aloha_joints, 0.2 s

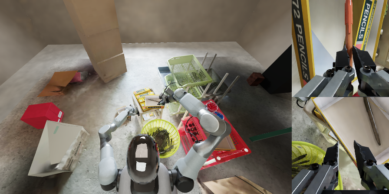R joints -95 -63 52 84 108 -22 -41, 602 -125 655, 31 48 -82, 84 -54 0, 22. L joints -7 -69 52 -47 -152 35 -27, 694 9 313, 30 -61 -74, 33 -66 68, 8. Camera -51 -17 1556, 63 2 -77, 0 -100 -2
[-0.126, -1.197, 0.902, -0.820, -2.651, 0.608, -0.477, 0.09, -1.655, -1.105, 0.902, 1.460, 1.888, -0.388, -0.723, 0.23]

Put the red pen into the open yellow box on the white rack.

[-0.132, -1.215, 0.904, -0.801, -2.657, 0.610, -0.497, 0.00, -1.643, -1.102, 0.898, 1.479, 1.893, -0.392, -0.710, 0.24]
